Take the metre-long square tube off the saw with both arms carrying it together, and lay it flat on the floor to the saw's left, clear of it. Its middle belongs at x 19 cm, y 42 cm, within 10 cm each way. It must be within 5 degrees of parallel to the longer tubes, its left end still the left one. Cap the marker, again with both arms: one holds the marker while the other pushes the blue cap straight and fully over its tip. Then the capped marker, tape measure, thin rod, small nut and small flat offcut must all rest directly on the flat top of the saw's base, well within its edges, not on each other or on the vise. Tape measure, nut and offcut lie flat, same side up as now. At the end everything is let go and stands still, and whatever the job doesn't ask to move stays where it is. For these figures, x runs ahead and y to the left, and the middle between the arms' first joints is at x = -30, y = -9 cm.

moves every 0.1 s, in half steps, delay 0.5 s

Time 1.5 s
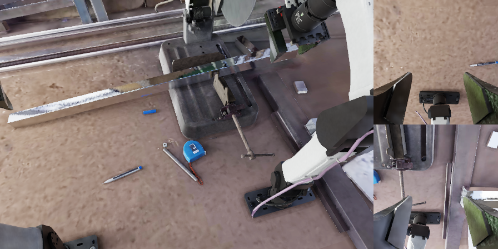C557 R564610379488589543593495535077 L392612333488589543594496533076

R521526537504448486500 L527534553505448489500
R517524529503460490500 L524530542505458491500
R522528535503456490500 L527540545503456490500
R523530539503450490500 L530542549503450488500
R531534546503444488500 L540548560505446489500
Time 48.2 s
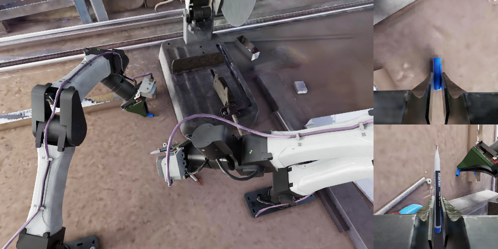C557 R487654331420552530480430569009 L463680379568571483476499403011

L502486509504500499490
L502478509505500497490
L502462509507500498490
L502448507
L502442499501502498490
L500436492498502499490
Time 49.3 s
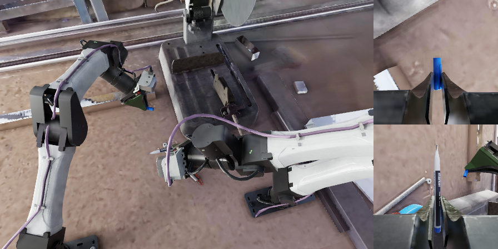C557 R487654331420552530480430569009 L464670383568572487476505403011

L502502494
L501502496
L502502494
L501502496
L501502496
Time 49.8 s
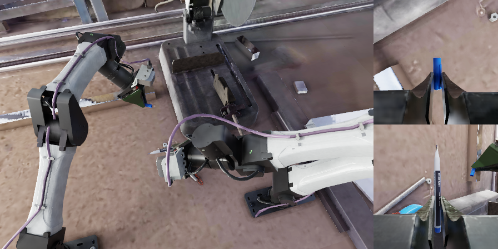C557 R487654331420552530480430569009 L463667380568572484476501403011

L501502496
L501502496
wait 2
L502496501
L502496501
L502494501
L501492502
L503492505
L503492505
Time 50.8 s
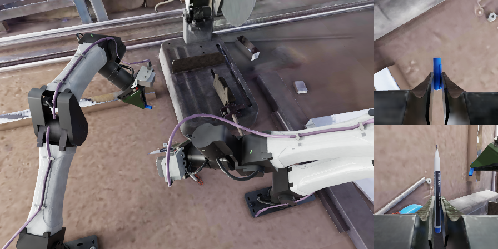C557 R487654331420552530480430569009 L463668379568571483476499403011

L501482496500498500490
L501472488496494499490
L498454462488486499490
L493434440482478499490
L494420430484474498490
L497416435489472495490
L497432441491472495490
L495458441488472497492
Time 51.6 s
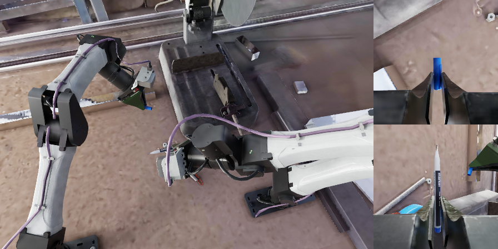C557 R487654331420552530480430569009 L463669376568571479478493403011

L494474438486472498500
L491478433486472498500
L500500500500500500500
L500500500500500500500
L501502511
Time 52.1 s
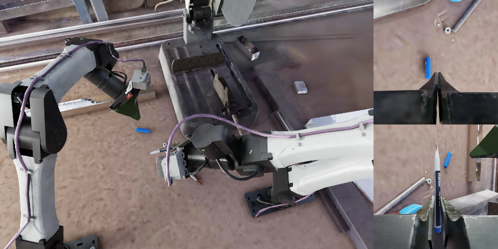C557 R487654331420552530480430569009 L461659358570568478492477403000

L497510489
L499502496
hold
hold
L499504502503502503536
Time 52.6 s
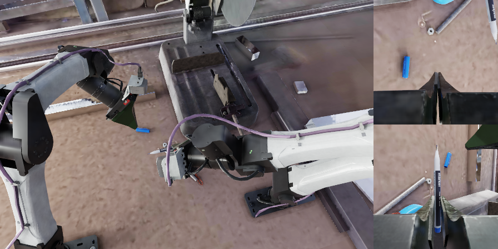C557 R487654331420552530480430569009 L461659351571567477498470405000

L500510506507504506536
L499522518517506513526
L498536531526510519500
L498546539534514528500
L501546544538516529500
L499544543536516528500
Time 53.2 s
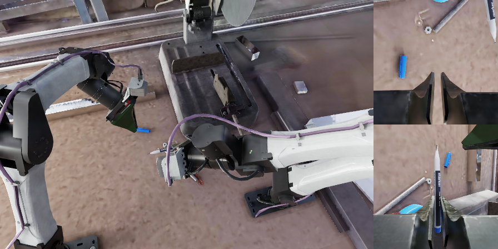C557 R487654331420552530480430569009 L461660351571567477498469405035

L495536542533514525500
L493530542529512522500
L492528537525510521500
L494528531524510519500
L495528528520510518500
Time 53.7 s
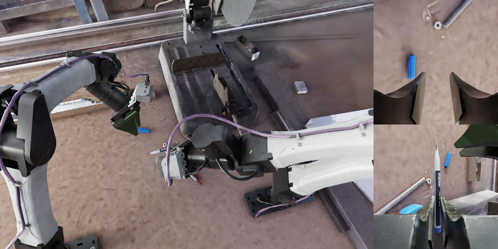C557 R487654331420552530480430569009 L461666354562576481495480402036

L495528528520510518500
L496526530520510518500
L497524526517510515500
L497520520513508512500
L496520515510506511500
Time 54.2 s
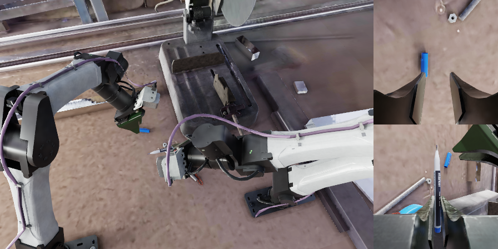C557 R487654331420552530480430569009 L461670358555582487491490401036

L496518514508504508500
L496518514508504508500
L497518512508504508500
L497516510506504508500
L498512508503502505500
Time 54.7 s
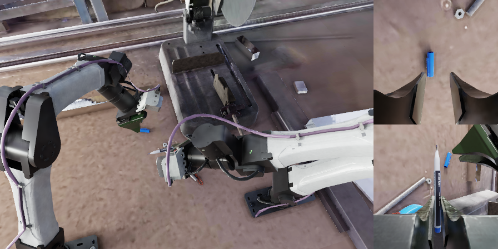C557 R487654331420552530480430569009 L461670360551585490489495401036

L498508506
L499504504
hold
L501496502
L501496502
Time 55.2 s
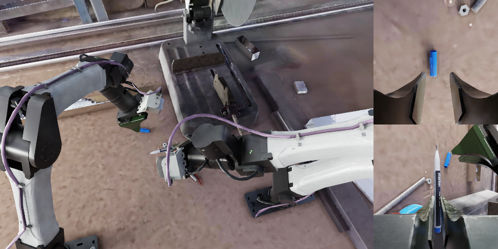C557 R487654331420552530480430569009 L461672361548587492487498401036

L501496502
L501496502
L501496502
L501496502
L501496502
L501496502
L503500505
L503506505
L504516507502498499500
L506524508
L505528505
L503528497
L500530492
L501532488
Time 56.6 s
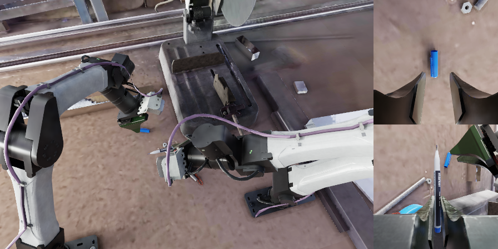C557 R487654331420552530480430569009 L461674362548588492487498401036

L501534488494498498500
L500532485494498500500
L500528485494498500500
L500526485494498500500
L500522485494498500500
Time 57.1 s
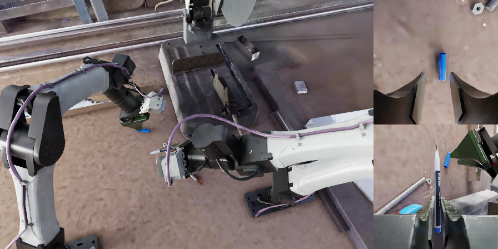C557 R487654331420552530480430569009 L461675365549587495487502401036

L500522484494498500500
L500520484494498500500
L498518483494498500500
L500516484494498500500
L500516484494498500500
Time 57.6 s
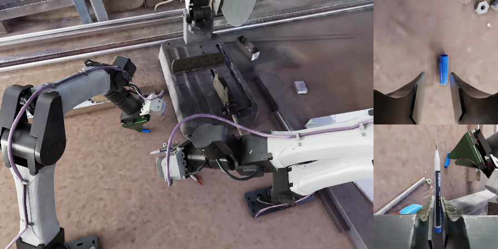C557 R487654331420552530480430569009 L462678365549587496487502401036

L500512485494498500500
L502506492
L503502497
L503502497
hold
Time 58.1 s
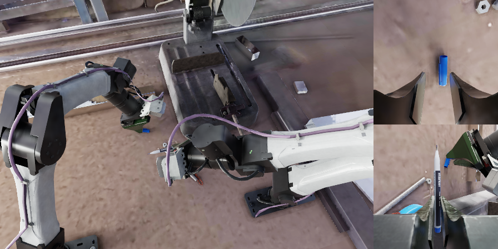C557 R487654331420552530480430569009 L461679364549587495487501401036

hold
hold
hold
hold
hold
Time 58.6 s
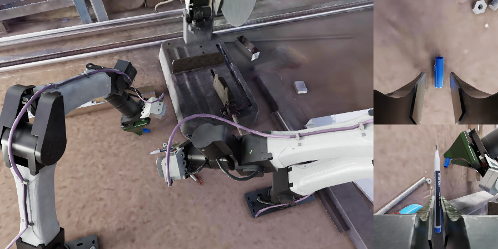C557 R487654331420552530480430569009 L461680363548587494488500401036

L500500500501500498464
L501500498501500498464
L500498500501500498482
L500498500500500500491
L498498501500500500491
L498498501500500500491
hold
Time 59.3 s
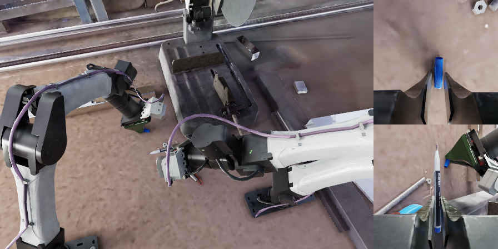C557 R487654331420552530480430569009 L462681363549587494488499401010

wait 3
L499494504
L500488508502500499491
L503472513507500498491
L504454518509500498490
L506426518509500498490
L505400520509500498490
L500386508504500499490
L496382493
L491400479496500501490
L491414473
L491428479
L493440486
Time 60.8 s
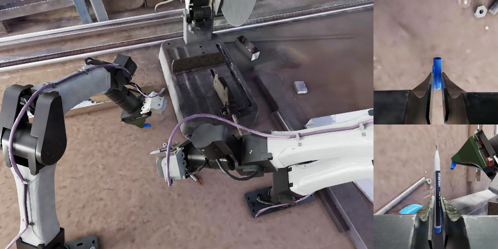C557 R487654331420552530480430569009 L463673366549587496488502401010

L497444495506500500490
L498444501509500498490
L499444504509500496490
L499452504509500498490
L500468500507500498490
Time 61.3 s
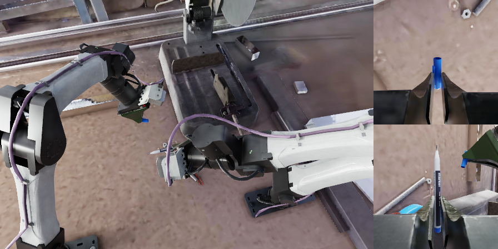C557 R487654331420552530480430569009 L462666363548587490488495401010

L500488500
L498504499
L499512498
L501512498
L501512498
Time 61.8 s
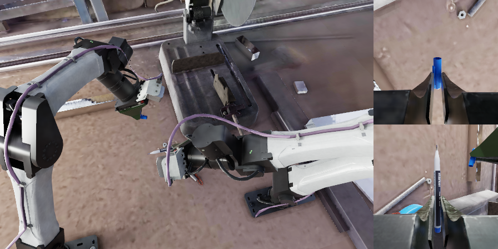C557 R487654331420552530480430569009 L462659363549587494488500401010

L500512500
L498510499
L500510500
L501510498
L501510498
L500508500
L501506502
L501504502
L501504502
L501504502
L501504502
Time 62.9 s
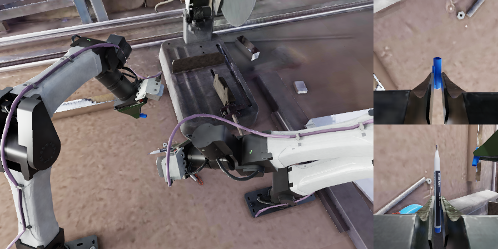C557 R487654331420552530480430569009 L462658362549587494488499401010

L499504502
L499504502
L499504502
L500504500
L500504500
L500504500
L500502494496498501490
L499500487494496500490
L496494470486490498490
L492486452478484496490
L491476433470478496490
L488464420466474495490
L485456409466472495490
L483448402466470495490
L483450400466470495490
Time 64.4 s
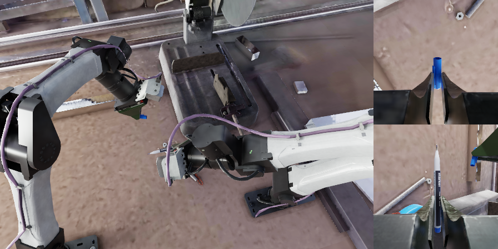C557 R487654331420552530480430569009 L462660361550586491490495401010

L485456401464470497490
L486464405464472497490
L488466414468474498490
L490464429473478499490
L497464441480482499490
